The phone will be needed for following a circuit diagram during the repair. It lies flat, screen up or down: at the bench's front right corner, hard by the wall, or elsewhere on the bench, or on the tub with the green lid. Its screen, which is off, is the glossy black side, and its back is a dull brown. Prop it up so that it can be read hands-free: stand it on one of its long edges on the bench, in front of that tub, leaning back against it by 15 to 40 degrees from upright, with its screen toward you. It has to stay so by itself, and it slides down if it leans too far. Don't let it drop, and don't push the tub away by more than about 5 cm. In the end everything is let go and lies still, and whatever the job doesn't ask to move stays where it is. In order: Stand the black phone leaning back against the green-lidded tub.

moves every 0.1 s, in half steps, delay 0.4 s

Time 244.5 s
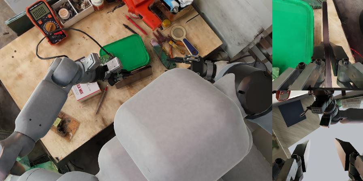C581 R524784315401490509493479402042e626733241 L497823314571570512539477411008e409741227

L500500500
L500500500500500500492
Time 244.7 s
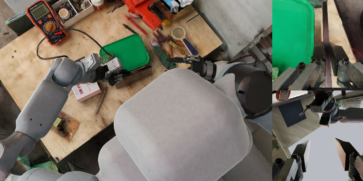C581 R524784315401490509493479402042e626733241 L497824314571570512539477411008e409742227

hold
hold
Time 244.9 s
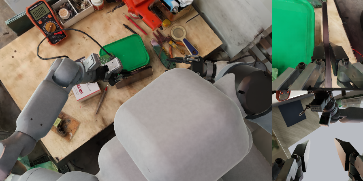C581 R524784315401490509493479402042e626733241 L498825314571569512538477411008e409742227

L497502501500500500514
L497502501500500500512
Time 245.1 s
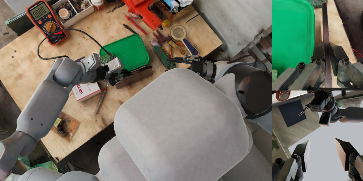C581 R524784315401490509493479402042e626733241 L498825314571569512538477411008e409742227

L498502499500500500510
L500500500
